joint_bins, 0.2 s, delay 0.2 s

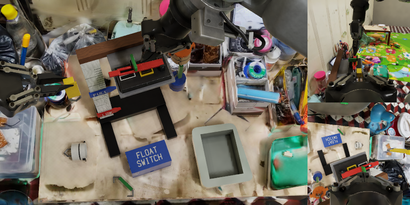R joints 40 50 -58 94 9 36 -72, 475 -24 449, 0 43 -90, -1 90 43, 0. L joints -7 -7 41 -115 -68 15 44, 423 111 476, 25 -87 -42, -96 -28 0, 12. Camera 121 -30 1148, 36 -2 -93, -4 -100 0

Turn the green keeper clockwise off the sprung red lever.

128 128 127 129 127 128 130 1 128 128 128 128 128 128 128 0
